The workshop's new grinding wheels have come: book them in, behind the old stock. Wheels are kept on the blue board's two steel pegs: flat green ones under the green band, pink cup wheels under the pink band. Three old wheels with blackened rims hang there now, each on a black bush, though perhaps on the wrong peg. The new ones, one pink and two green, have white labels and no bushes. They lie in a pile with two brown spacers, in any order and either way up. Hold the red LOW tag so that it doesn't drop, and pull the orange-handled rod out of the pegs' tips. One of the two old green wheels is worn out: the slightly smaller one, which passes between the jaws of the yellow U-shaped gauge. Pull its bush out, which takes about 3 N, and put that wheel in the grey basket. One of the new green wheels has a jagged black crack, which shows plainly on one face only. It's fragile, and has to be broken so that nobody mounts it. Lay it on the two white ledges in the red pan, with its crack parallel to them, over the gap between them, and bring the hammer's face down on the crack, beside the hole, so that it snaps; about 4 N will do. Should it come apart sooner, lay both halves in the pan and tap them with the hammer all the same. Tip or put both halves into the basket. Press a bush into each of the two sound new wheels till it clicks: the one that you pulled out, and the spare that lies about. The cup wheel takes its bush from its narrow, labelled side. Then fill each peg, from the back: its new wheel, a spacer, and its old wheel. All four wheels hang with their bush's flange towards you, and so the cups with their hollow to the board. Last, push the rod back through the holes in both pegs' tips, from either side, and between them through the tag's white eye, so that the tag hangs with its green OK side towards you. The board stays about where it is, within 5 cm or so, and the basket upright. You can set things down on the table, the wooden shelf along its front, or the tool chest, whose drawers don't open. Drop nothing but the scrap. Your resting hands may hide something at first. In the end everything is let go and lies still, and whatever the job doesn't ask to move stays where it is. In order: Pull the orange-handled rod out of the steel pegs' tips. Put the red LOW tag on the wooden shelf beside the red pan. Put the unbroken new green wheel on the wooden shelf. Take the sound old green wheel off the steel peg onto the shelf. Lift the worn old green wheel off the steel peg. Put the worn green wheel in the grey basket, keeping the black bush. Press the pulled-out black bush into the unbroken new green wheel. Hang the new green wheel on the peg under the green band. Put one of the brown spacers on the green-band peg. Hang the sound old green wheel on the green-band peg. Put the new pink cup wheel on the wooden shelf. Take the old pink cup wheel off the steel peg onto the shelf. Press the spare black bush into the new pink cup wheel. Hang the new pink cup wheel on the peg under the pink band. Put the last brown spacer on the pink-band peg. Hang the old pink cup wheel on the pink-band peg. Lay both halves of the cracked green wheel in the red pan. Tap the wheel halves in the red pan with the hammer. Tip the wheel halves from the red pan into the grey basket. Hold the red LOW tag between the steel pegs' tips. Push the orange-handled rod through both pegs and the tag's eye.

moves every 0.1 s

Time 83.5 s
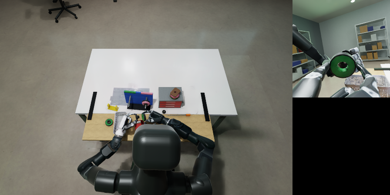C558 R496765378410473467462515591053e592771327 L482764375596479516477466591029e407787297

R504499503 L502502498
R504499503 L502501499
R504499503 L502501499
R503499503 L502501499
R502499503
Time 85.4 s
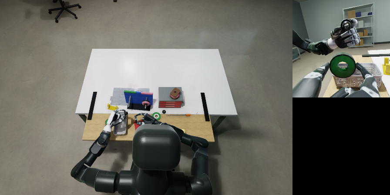C558 R482775378402495480480513597053e584773329 L464757379597479514479466592029e400783292

R474506490504502495490 L474492507
R473505490504502495490 L480493505e501502496
R469511492505504491490 L482493503e505506495
R465512491505504491490 L480493505
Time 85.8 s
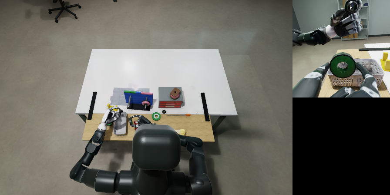C558 R471781376401508488488509599053e575775330 L454754381597479515479466592029e399782291

R463509489505503492490 L487496503
R467508490505503493490 L495498501
R472507491504503494490 L498499500e512511497
R477506493503502495490 Le515514497
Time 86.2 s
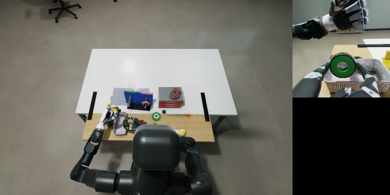C558 R460785373402518493494505600053e565776331 L452753382597479515478466592029e400783290

R481504494503502496490e482491508 L497498501
R488501496502501497490e489488511
R490499497503500497490
R491498500503501498490 Le512511498
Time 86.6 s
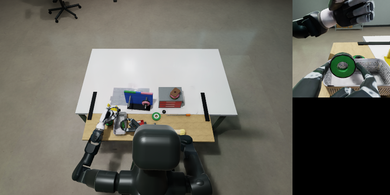C558 R456787372403522495496504600053e561773333 L452753382597479516478467592029e402785290

R491501499502501498490 Le514512498
R491502498502501498490e489491506
R491502498503501497490e489489508
R490500498503501497490
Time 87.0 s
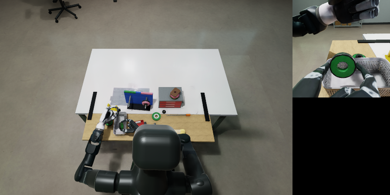C558 R453789371403526497498502600053e558771335 L451753382596479516477467592029e404787289

R492498499
R495499498 Le509507499
Re498495504 Le508506499
Re499494504
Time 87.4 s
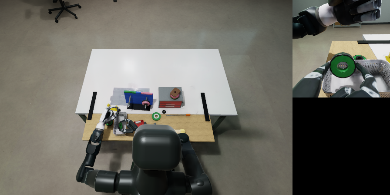C558 R452789371404526497498502600053e556771335 L451754382596479516477467592029e406789289

R500498501
R500498502
hold
hold
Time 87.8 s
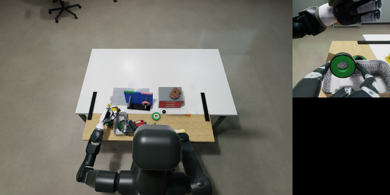C558 R452788371404526498498502600053e556770336 L451753382596479516478467592029e406789289

hold
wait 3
R500506500
R500511500
R500514500
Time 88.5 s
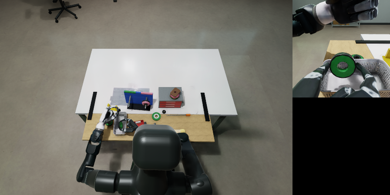C558 R452790373404527499499500600053e555770336 L451753382596479516478467592029e406789289

R499510497
R499508496
R498507497
R498509497
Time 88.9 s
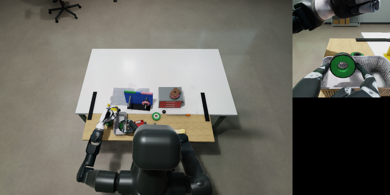C558 R452792372404527499499500600053e555771335 L451753382596479516478467592029e406789289

R499510497
R499510497e498501499
R499508497e498500500
R499504498500499499519
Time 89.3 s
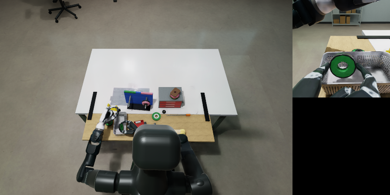C558 R452796372404527499499501600053e554772334 L451753382596479516478467592029e406789289

R499500498500499500519
R499500498500500500514
R499500499500500500505
hold
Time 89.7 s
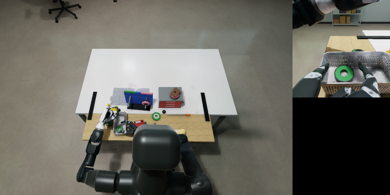C558 R452796372404527499499500600060e554772334 L451753382596479516478467592029e406789289

hold
hold
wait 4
R500494500
R500487500
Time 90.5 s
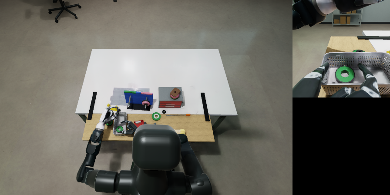C558 R451795371404527498498501600060e555771335 L451753382596479516478467592029e406789289

R504478497501498498500
R508470495503497497500
R519471493505495492505
R526477490507493488505
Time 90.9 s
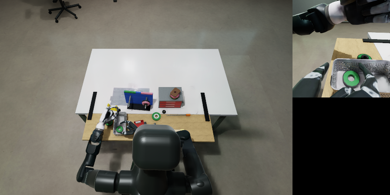C558 R454787365406534492491499600061e559764339 L451753382596479516478467592029e406789289

R533485498509491486507e529452526
R537493506509490485506e529445526
R540498518511491485507
R539498525511492486506
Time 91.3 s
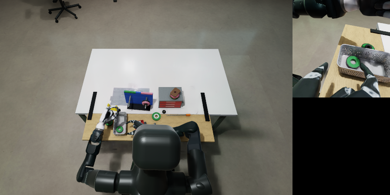C558 R465786364415551485478494597065e568750346 L451753382596479516478467592029e406789289

R528500520507495490505e514460511
R528501520506495490507e511459510
R531501521508492487506
R524498519507494490505
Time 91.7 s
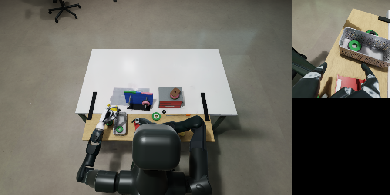C558 R477790369428566480465491593069e574736349 L451753382596479516478467592029e406789289

R527499521507495491507
R531503519508493488506e508468503
R525503516506495490500e503471502
R526499519507494490506
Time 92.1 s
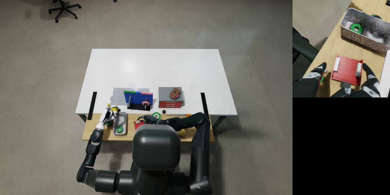C558 R487793374440577479456491589074e576727350 L451753382596479516478467592029e406789289

R528500519508492489506
R524501516506495491500
R526502518506495490506
R530504517506492488506
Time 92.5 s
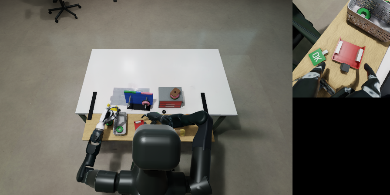C558 R496795377452585479447491584078e578721350 L451753382596479516478467592029e406789289

R524502515505494491500
R524502519506495490500
R527506520507492488500
R520504516505494491500
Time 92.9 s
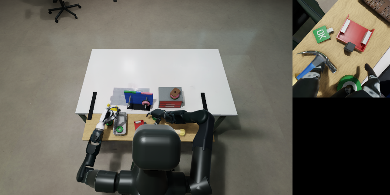C558 R507798384470594482437495577079e578717350 L451753382596479516478467592029e406789289

R516506520505495491500
R516509523506493489500
R513509521506494490500
R507507517504495493500
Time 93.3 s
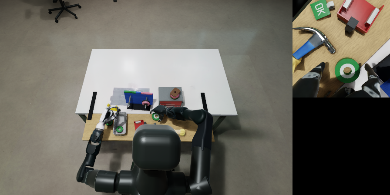C558 R515802392484598486431499572079e576717350 L451753382596479516478467592029e406789289

R505507515503495494500
R505507513503496494500
R504506510503497495500
R503506507502497496500
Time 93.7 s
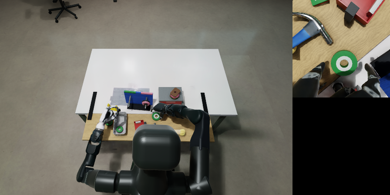C558 R516803396491599490427500569079e572718351 L451753382596479516478467592029e406789289

R502505505501498497500
R503505505501498497500
R503505504501497497500e501509500
R503505505501498497500e501509500
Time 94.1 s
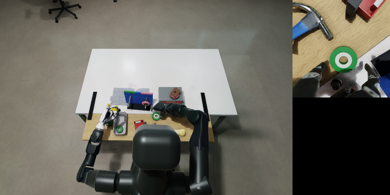C558 R518804398496600492425503566079e571719351 L451753382596479516478467592029e406789289

R503505505500499498500
R503504503
R501502500
R501502499
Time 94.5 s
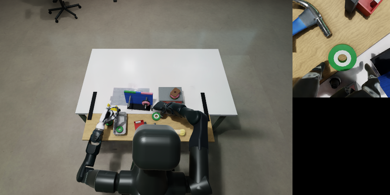C558 R518805400497600492424504565080e571721351 L451753382596479516478467592029e406789289

R501502499
R501502499
R501501499
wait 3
R500503500
R500506499
R499510499500500500496
R499511499
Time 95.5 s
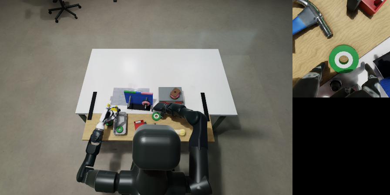C558 R519808399499600491424505565080e570723351 L451753382596479516478467592029e406789289

R498510499
R498509499
R498508500
R499508500
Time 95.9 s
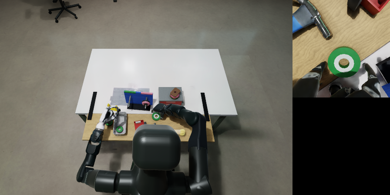C558 R518811399499600491424505565080e570726351 L451753382596479516478467592029e406789289

R499506500e504510499
R499505500e505510499
R499505499
R501504500500501500489
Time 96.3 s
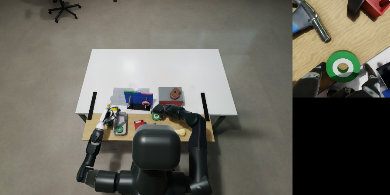C558 R517813398498600491423504564078e570728351 L451753382596479516478467592029e406789289

R501501501500501500489
hold
hold
hold
hold
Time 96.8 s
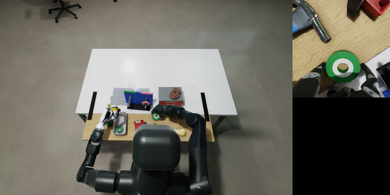C558 R517813398498600491423504564071e570729351 L451753382596479516478467592029e406789289

R500500501500500500460
R500500501500500500460
R500500500500500500460
R500500500500500500460
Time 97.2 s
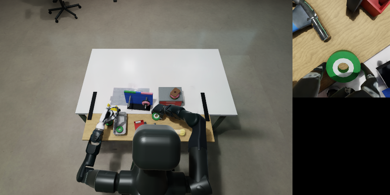C558 R517813399498600491423504564068e570729351 L451753382596479516478467592029e406789289

R500500500500500500460
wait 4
R500498500
R500495500
R504492499
R507491496
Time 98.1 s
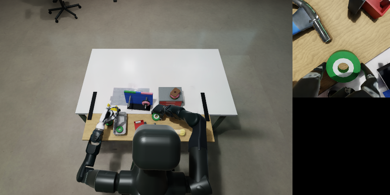C558 R517813398498600491423504564068e570728351 L451753382596479516478467592029e406789289

R515492493
R519493494
R516494496
R514496498e518497497
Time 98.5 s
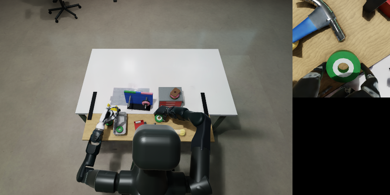C558 R523812394499599490423506564068e577725350 L451753382596479516478467592029e406789289

R511498497e516499497
R510499496
R509501496
R506503498
